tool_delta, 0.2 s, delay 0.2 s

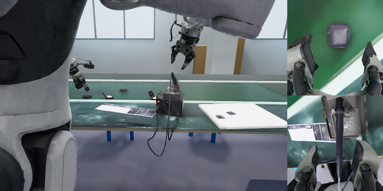R 153 116 837, -17 88 44, 82 37 -43, 53. L -354 293 1104, 33 89 31, 68 0 -74, 73. Camera 348, 0 29 96, 100 0 0

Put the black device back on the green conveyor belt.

R500500500500500500501 L504500472500501500499
